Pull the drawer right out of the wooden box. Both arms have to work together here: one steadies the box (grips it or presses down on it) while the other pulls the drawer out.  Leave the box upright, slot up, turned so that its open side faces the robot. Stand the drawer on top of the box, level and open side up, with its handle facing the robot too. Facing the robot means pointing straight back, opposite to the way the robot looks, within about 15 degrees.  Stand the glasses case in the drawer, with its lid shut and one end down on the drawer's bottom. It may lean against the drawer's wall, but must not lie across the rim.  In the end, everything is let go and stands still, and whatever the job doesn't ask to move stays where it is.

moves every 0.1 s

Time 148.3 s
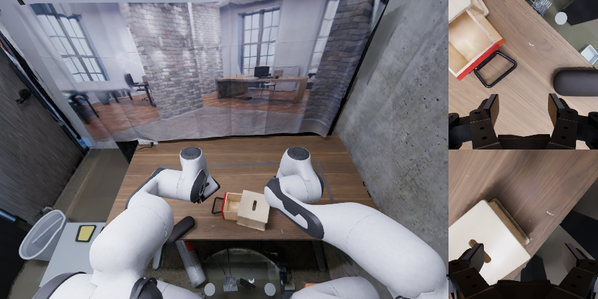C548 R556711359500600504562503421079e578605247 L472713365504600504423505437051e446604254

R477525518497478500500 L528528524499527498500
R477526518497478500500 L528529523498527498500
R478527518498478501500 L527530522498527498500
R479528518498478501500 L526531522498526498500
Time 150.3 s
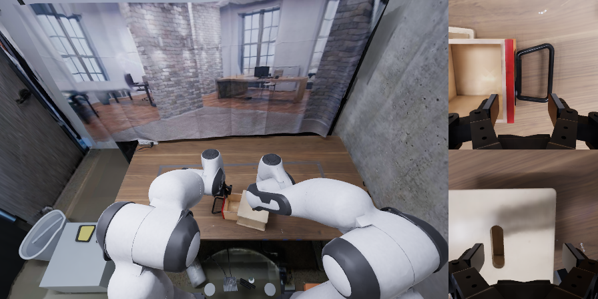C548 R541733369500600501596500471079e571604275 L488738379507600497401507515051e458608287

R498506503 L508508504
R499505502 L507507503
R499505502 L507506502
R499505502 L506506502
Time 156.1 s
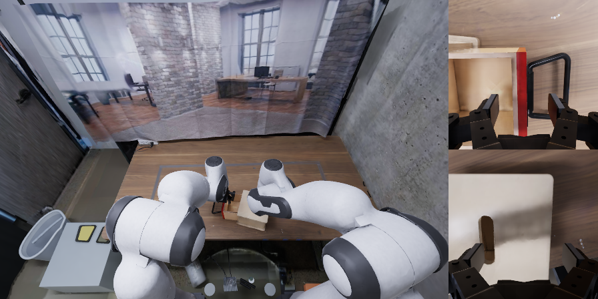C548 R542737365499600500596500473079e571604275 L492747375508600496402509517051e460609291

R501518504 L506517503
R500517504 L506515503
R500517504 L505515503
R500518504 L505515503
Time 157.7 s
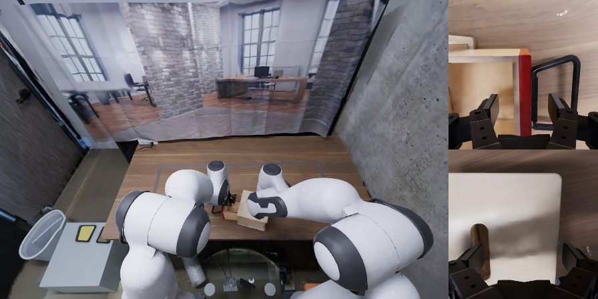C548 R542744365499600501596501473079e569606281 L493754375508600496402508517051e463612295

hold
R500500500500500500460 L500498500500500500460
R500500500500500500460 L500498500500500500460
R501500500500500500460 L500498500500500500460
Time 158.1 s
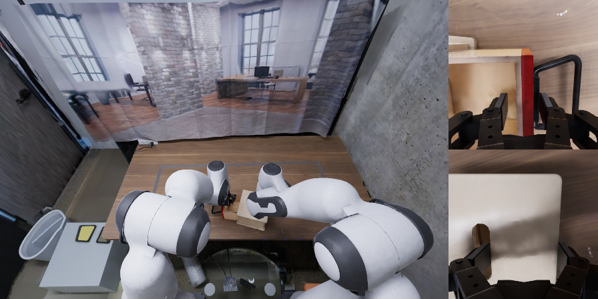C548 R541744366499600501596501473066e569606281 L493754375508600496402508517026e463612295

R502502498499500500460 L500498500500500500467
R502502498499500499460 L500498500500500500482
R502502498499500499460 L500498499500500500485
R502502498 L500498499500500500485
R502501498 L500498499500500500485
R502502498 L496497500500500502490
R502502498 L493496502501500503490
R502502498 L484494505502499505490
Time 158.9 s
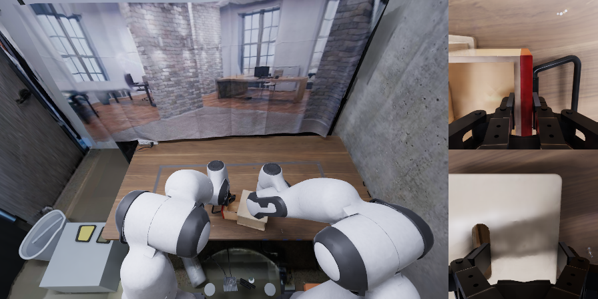C548 R541744366499600501596501473066e569606281 L493753375508600496402508517015e462612295

R502502498 L474492508502499508490
R502502498 L463491511502499508490
R502502498 L456491513502498506490
R502502498 L453485513501498504490
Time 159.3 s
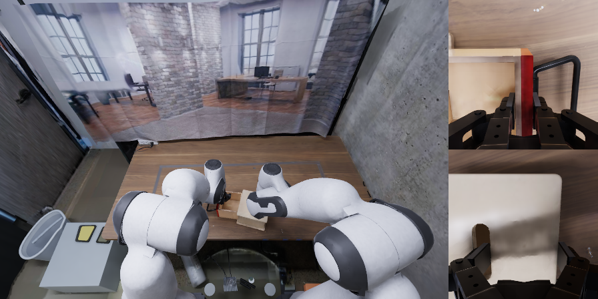C548 R541744366499600501596501473066e569606281 L485753378503600498401503516015e461611295

R502502498 L452478513501498503490
R502501498 L457467510500493503490
R502501498 L464458507500489502490
R502497498 L473456503500482502490
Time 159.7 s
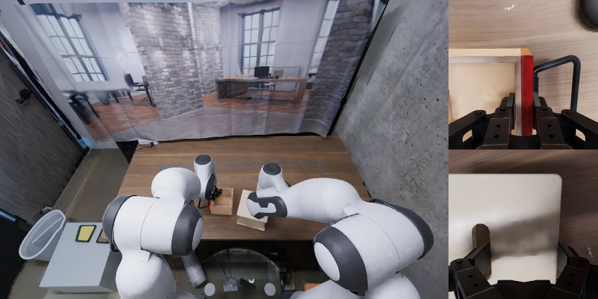C548 R541744366499600501596501473066e569606281 L475748381503600498400503509015e458610293

R502493498 L479459500500477502490
R502490498499499499490 L481463496500474503490
R502486499499497499490 L482467495500473503490
R502486501499490499490 L481469494500472503490
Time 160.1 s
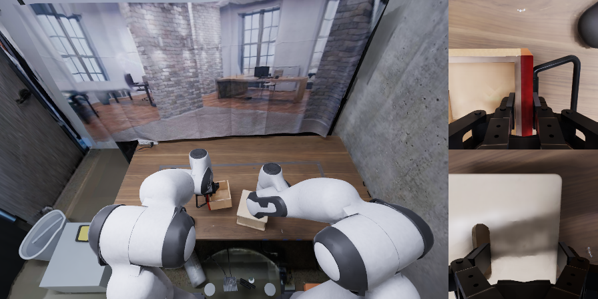C548 R541744366499600501596501474066e569606281 L472739381503600498401503487015e455607287

R503486503500484499490 L480470493500472503490
R503487506500478500490 L479470492500472503490
R502489507500474500490 L479470490500472503490
R501491507500471500460 L479470489501471503490
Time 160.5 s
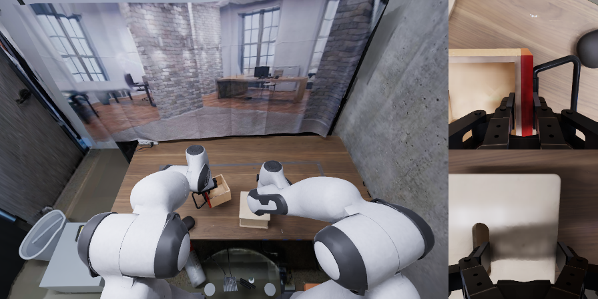C548 R542743367499600500600501494064e569606281 L470732380504600498410503456015e453606281

R499491509500471500460 L479470487501471503490
R496491513501471500460 L480471484501471503490
R495490515501471500490 L481472480500472503490
R494490516501471500490 L483475477500472503490
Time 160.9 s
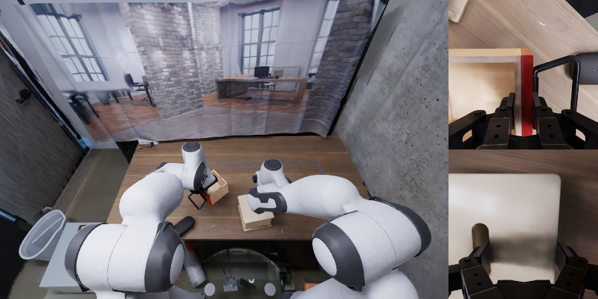C548 R542743369499600499597501523064e569606283 L468725378504600498426502432015e450605275

R493489516501471500490 L485476474501472503490
R493489516501471500490 L487480472501471503490
R492488516502471500490 L489482470501471503490
R491488516502471501490 L490485469501471504490
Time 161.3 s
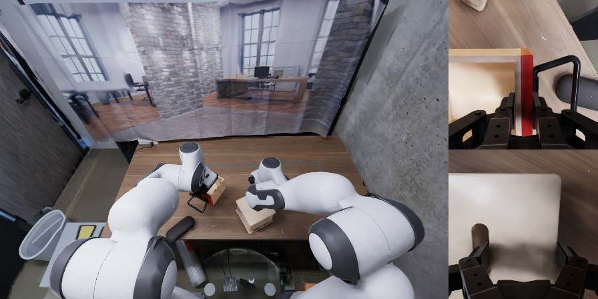C548 R542744371499600498589501546064e568607285 L468721373505600498446501416015e448604269

R490487516502470501490 L491487469501472504490
R488487516502470501490 L492490469501472504490
R487487516502471501490 L492492469501472504490
R485487516502471501490 L493493469501472504490
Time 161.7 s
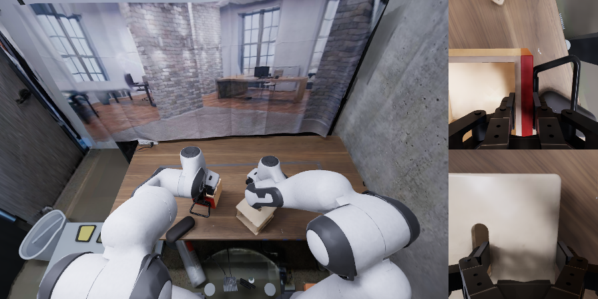C548 R541744374500600498569502572064e567608287 L470720365505600499475500403015e447604261

R483487516502471501490 L493494470502472504490
R482486515502471501490 L493494474502476503490
R482486514502471501490 L492493479502481503490
R482486513502471501490 L491493485502488502490
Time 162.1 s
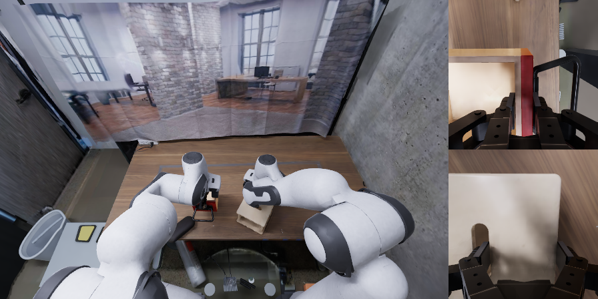C548 R538744375500600498546502589064e566608289 L471719359503600499495500400015e447604255

R482486513502471501490 L490494490502492502490
R482486512502471501490 L490494493501495502490
R482486512502471501490 L491495494501496502490
R483486511502473501490 L491495494501496502490
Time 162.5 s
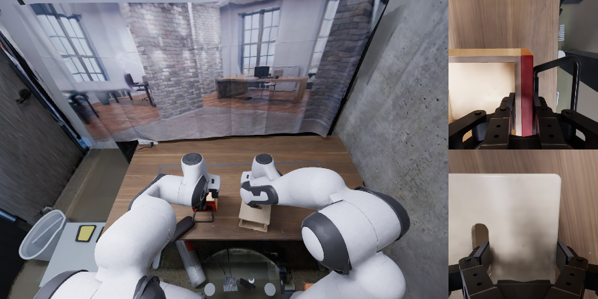C548 R535744376500600498519502598064e565609290 L471719358503600500499500400015e447604253

R484486510502475501490 L491495495501496502490
R487486509502482500490 L492495495501497502490
R489487509502488500490 L494496496
R491489508502493500490 L496497497
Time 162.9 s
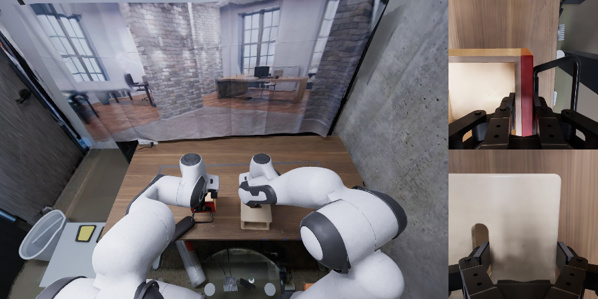C548 R533744377500600497503503600064e565609291 L469718357503600500502500400015e447604251

R491491508502495501490 L497499499
R492494508502496501490 L498500501
R492497507502497501490 L499501502
R492498507502497501490 L500502502
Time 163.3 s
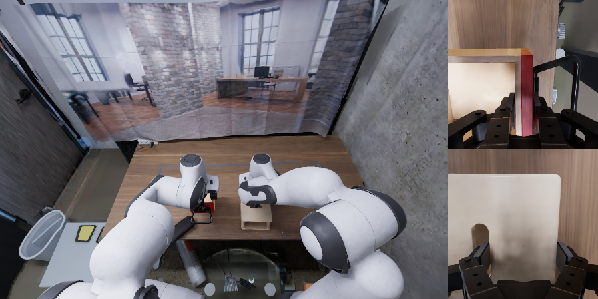C548 R533744377500600497501503600064e565609291 L468718356502600501502501400015e447605249

R492499507502497501490 L500502502
R492501507502497501490 L500502502
R492501507502497501490 L501502502
R492501507502497501490 L501502502
R492501507502497501490 L501502502
R492501507502497501490 L501502502
R492501507502497501490 L501502502
R492501507502497501490 L501501502
R492501507502497501490 L501501502
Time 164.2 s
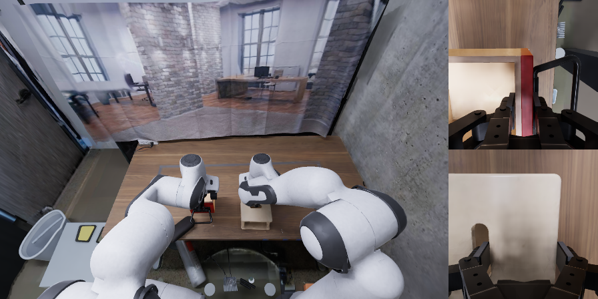C548 R533744377500600497501503600064e565609291 L468718356501600501502501400015e447604250

R492501507502497501490 L501500502
R492501507502497501490 L501500502
R492501507502497501490 L501499503
R492501507502497501490 L501499503
R492501507502497501490 L501499503
R492501507502497501490 L501499502
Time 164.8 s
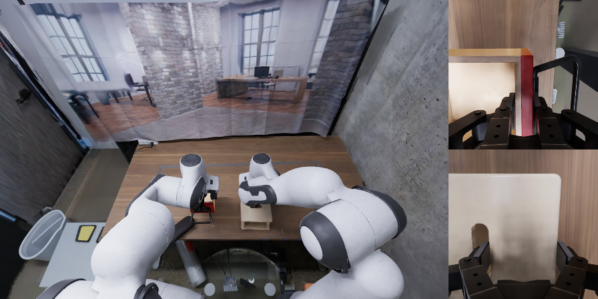C548 R533744377500600497501503600064e565609291 L468718357501600500502500400015e447604250

R492501507502497501490
R492501507502497501490
R492501507502497501490
R492501507502497501490
R496500504502497501514
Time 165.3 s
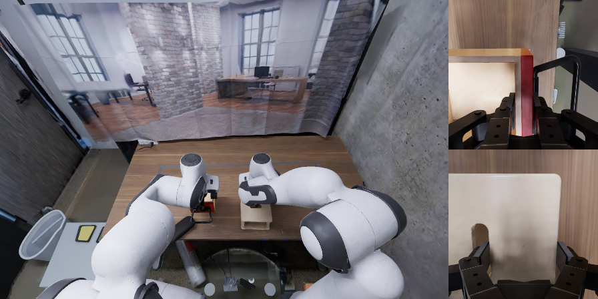C548 R533744377500600497501503600064e565609291 L468718357501600501502500400015e447604250

R500500500502497501509
R500500500502497501509
R500499501502497501500
R497493502503498501500
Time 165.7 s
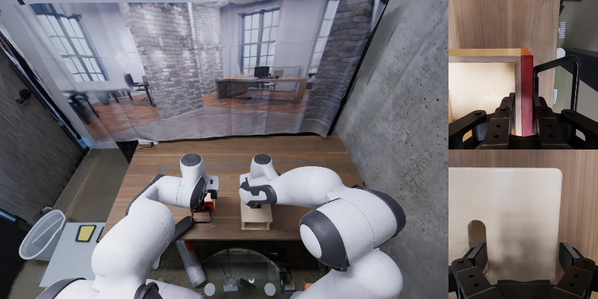C548 R534745377500600497500503600073e565609292 L468718357501600501502501400015e447604250

R496487502503498501500
R495472501503498501500 L502500500
R496458501503498501500 L504500499
R502445497503500501500 L516500498
R508436494503501501500 L527500497
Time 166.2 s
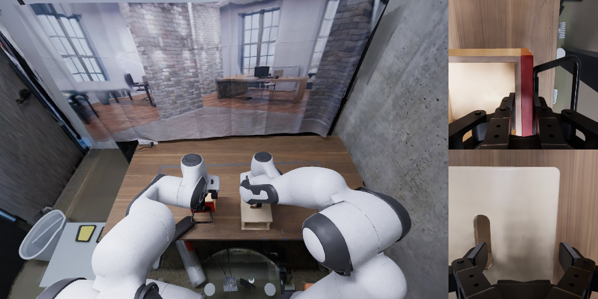C548 R535740376501600496501504600073e566608288 L470718357501600501502501400015e447604251

R511436492503502501500 L532501497
R519444486504504501500 L541501496500501499490
R525453481504505501500 L546501496
R531460475503506501500 L550501495
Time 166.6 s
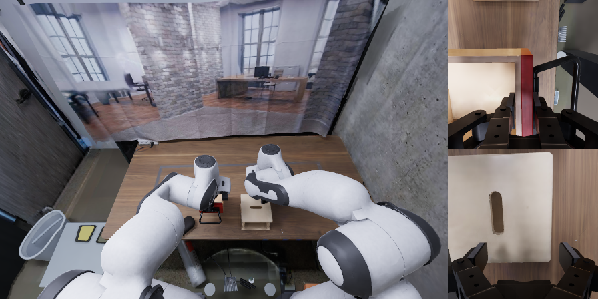C548 R540729375501600497504503600073e570605279 L479718356499600502500502400015e448604252

R524469478503504502500 L540501496498500497490
R526472477503504502500 L541501496498500497490
R527473476503504502500 L542501497498499497490
R532472473503505501500 L548501496498499497490
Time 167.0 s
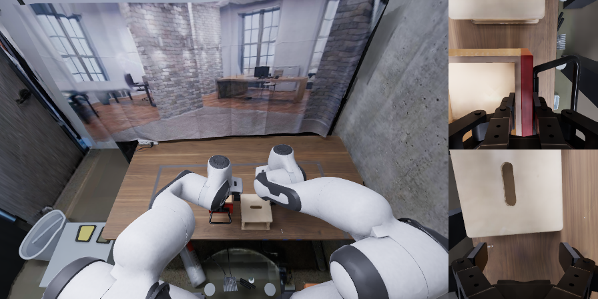C548 R551724369501600496512504599073e573604269 L492718356499600502499502400015e450604256

R525474478504504501500 L540501496498499497490
R527473477504504501500 L542501495498499497490
R529473475504504501500 L543502495498499497490
R534473473504504501500 L548501495498499497490
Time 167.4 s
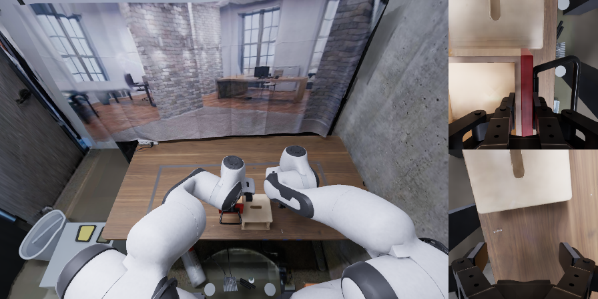C548 R561720364500600496518504598073e576604260 L504719355499600502498502400015e453604260

R526476478504503501500 L539501495498499497490
R527475477504503501500 L541501495498499497490
R528475475504503501500 L543502495498499497490
R533474473504504500500 L548502495498499497490
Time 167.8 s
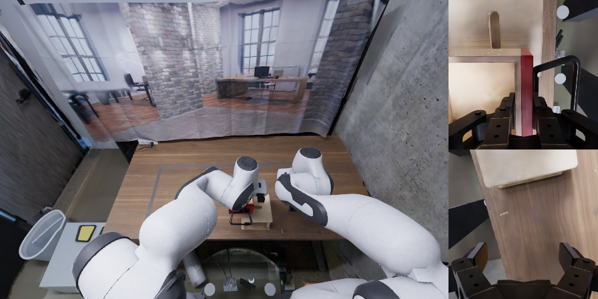C548 R571716358500600495524505597073e578604252 L516719354500600503498503400015e456604264

R525477478505503501500 L539501495498500498490
R526477477505503501500 L536506496497500498490
R528477476505503501500 L533511497
R532476473504504501500 L533515498
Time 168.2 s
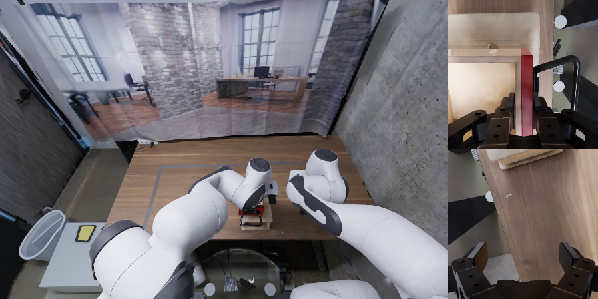C548 R580713354500600496528504596073e579606244 L525720353501600502497502400015e459604269

R524479479504503501500 L526512499
R525478478504503501500 L519512499
R527478477504504500500 L511511501
R531477475504504500500 L507511501
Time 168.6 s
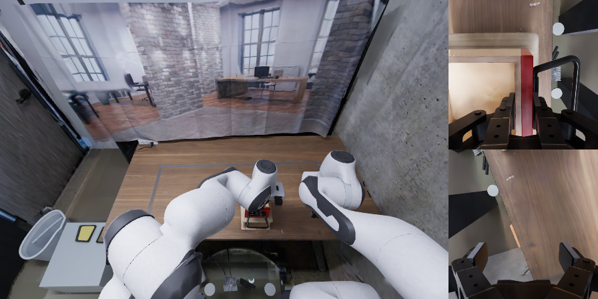C548 R591709347500600495535504594073e579608237 L533725353502600500498500400015e462605275

R524480479505503501500 L504507501
R521481480505502501500 L502503501
R518482482505502501500
R517484483504502501500
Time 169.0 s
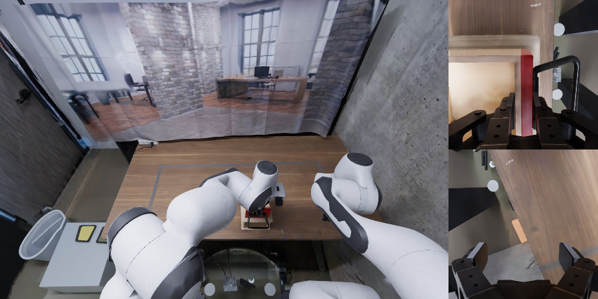C548 R599706343500600496539504592073e578610232 L533727353502600500498500400015e463606276

R515485485504501501500
R512486487504501500500
R509486489504500500500
R504487492504499500500
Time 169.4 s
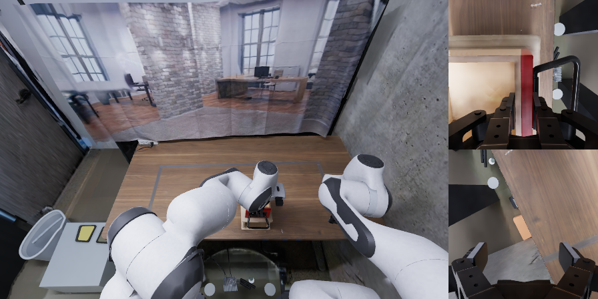C548 R605705340500600496543504590073e577611229 L533727353502600500498500400015e463606276

R503487493504499500500
R503488493504499501500
R504488493504499501500
R505487492504499501500
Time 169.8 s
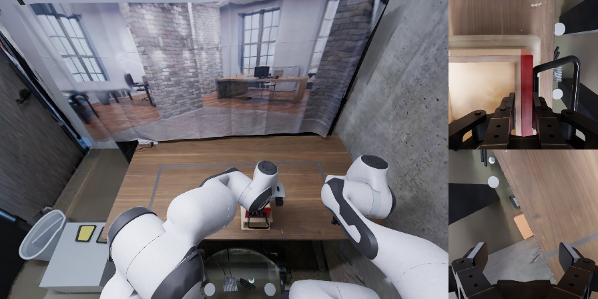C548 R607704339500600496543504590073e577611228 L533727353502600500498500400015e463606276

R505487493504499500500
R502487495505499500500
R500487496505498500500
R498488497504498500500
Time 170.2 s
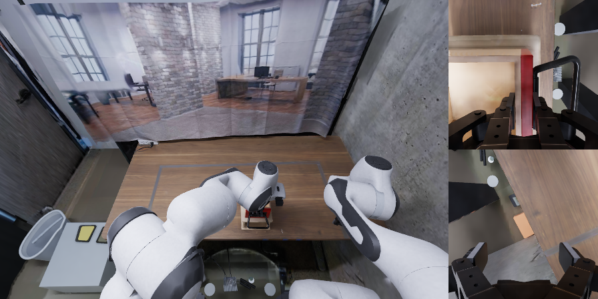C548 R608703337500600496544504590073e577612227 L533727353502600500498500400015e463606276

R497489497504498500500
R497490497504498500500
R497490498504498500500
R497491498504498501500
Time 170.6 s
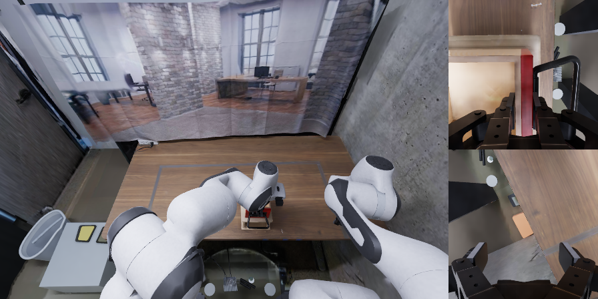C548 R609702337500600497544502590073e577613225 L533727353502600500498500400015e463606276

R497493498503498501500
R497497498
R497500500
R497502501
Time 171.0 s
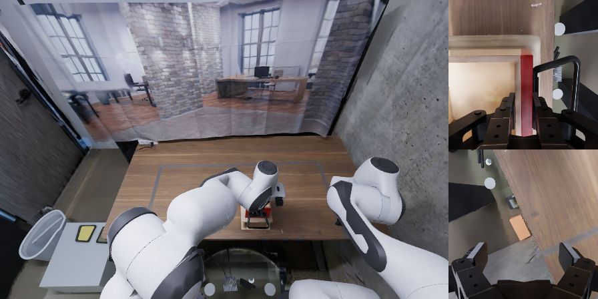C548 R608700336499600500542500591073e577615222 L533727353502600500498500400015e463606276

R498502502
R500501503
R501501502
R502501502
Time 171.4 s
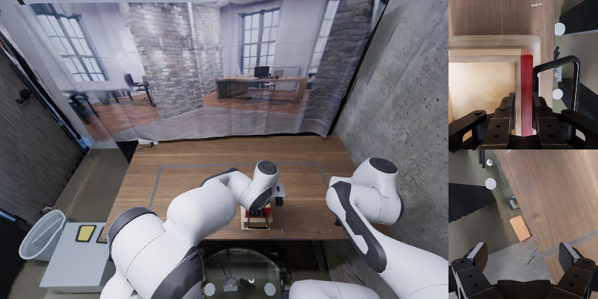C548 R607701336499600500542501591073e577615222 L533727353502600500498500400015e463606276

R502500502
R502500502
R502500502
R502500502
R502500502
R502500502
R502500502
R502500502
R501500502
hold
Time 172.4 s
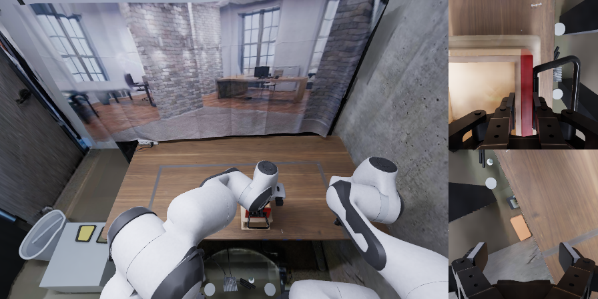C548 R608701337499600499542501591073e577614223 L534727353502600500498500400015e463606276

hold
hold
hold
hold
L500500500500500500540
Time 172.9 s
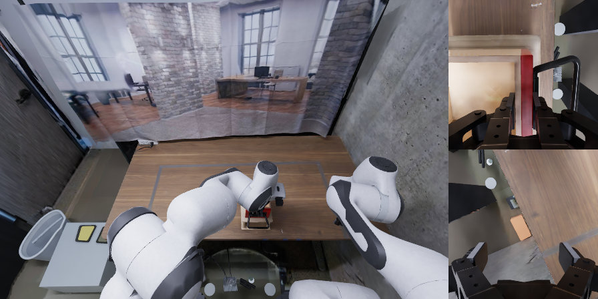C548 R608701337499600499542501591073e577614223 L533727353502600500498500400015e463606276

L500500500500500500540
L500500500500500500540
L499501499500500500540
L498503498500500500540
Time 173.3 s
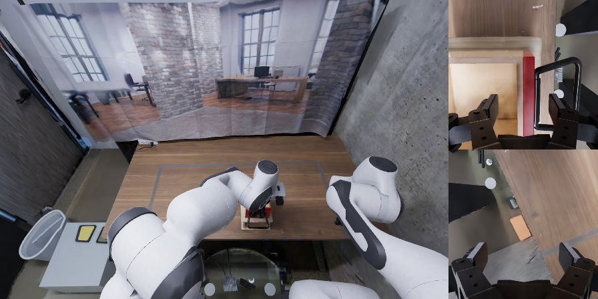C548 R608701337499600499542501591073e577614223 L534726354502600501498501400059e463606276

L498503498500500500533
L498503498500500500520
L498503498500500500507
L498503498
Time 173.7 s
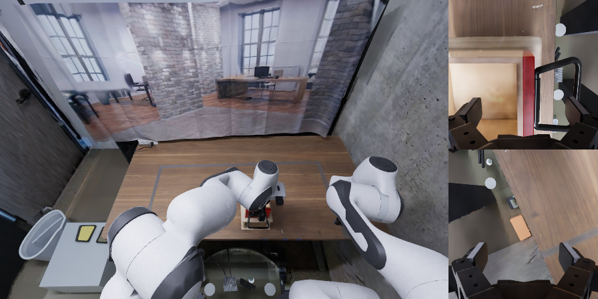C548 R608701337499600499542501591073e577614223 L534726354502600501498501400085e463606276

L498503498
L499502499
hold
hold
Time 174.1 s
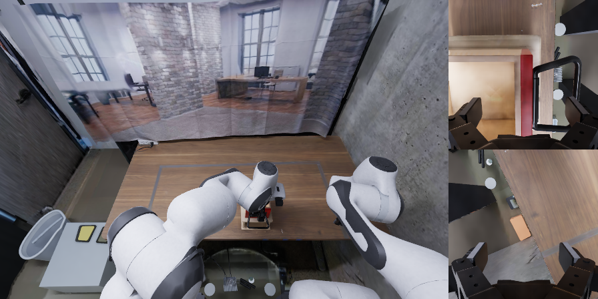C548 R608701337499600499542501591073e577614223 L534727353502600501498501400085e463606276

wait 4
L499491500
L498484500
L489469499500500499500
L480455499500501497500
L466456497499501494500
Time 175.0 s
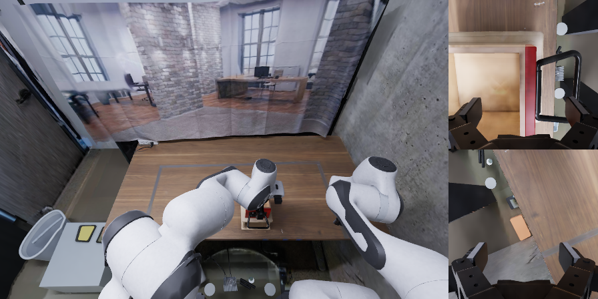C548 R608701337499600499542501591073e577614223 L532724354502600502498502400085e462605274

L457462495498501491500
L452473492498501490500
L448486488498501490500
L449494486498501490500
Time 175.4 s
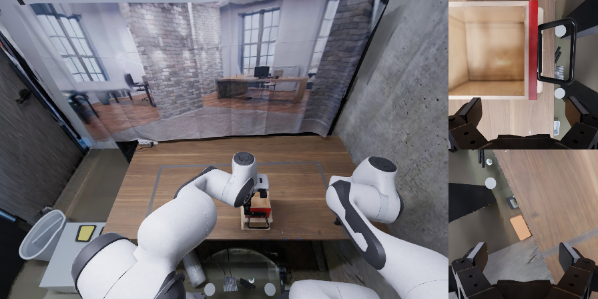C548 R608701337499600499542501591073e577614223 L518715355510599501498502400085e455604262

L451498487498501489500
L453501489499501488500
L455503490499501487500
L456504490499501487500
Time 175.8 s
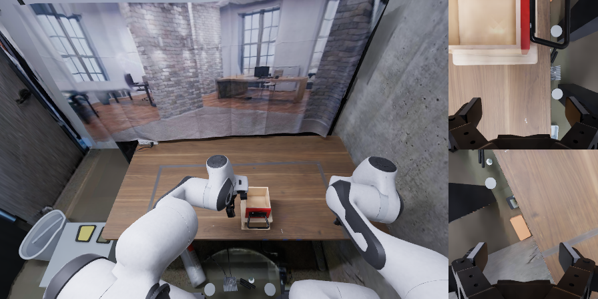C548 R608701337499600499542501591073e577614223 L502717354518598500498500400085e449604255

L457506491499501487500
L458507491500501486500
L460508492500501486500
L461509492500501486500
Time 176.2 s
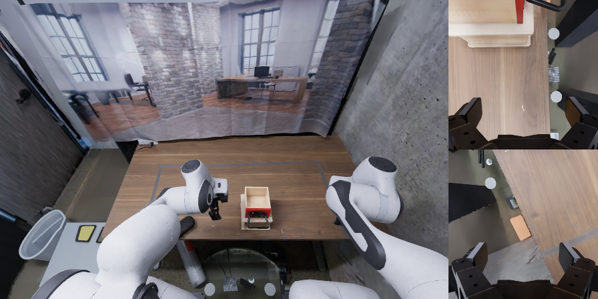C548 R608701337499600499542501591073e577614223 L487721353528596499498499400085e445604252

L462510492500501486500
L464511493501501486500
L464511494501501486500
L465512494501501486500
